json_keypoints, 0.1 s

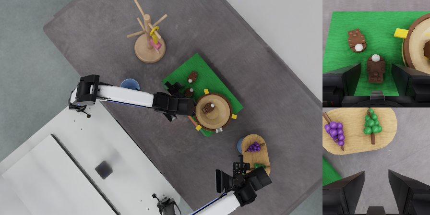R 321 -371 182, 24 -6 -97, -65 -75 -12, 43. L 389 3 125, 63 -1 -77, -3 -100 -1, 54. Camera 176 -70 1286, 7 9 -99, 75 -66 0
{"right": {"points": [292.2, -364.2, 298.6, 341.4, -348.0, 185.9, 300.5, -394.8, 178.7]}, "left": {"points": [313.0, 3.9, 218.2, 387.8, -34.3, 124.8, 389.9, 39.6, 125.6]}}

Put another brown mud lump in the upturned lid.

{"right": {"points": [292.2, -364.3, 298.5, 341.0, -348.4, 185.8, 300.8, -394.5, 178.7]}, "left": {"points": [313.7, 3.5, 209.9, 389.0, -34.4, 116.7, 390.5, 40.0, 117.4]}}
